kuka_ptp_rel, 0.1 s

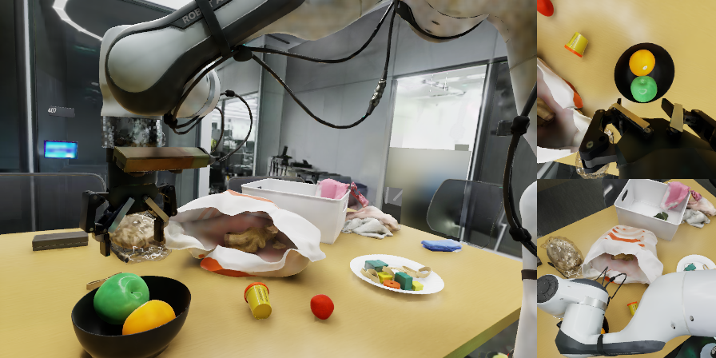R joints 13 16 12 -107 -7 123 28, 565 253 140, 1 -3 -100, -1 100 -3, 87. Camera 101 481 338, 62 -77 -13, -77 -63 7

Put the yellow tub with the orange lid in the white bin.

PTP_REL {A1 -0.46, A2 -2.03, A3 -0.51, A4 -2.90, A5 0.35, A6 0.87, A7 1.08}
GRIP(87.3)
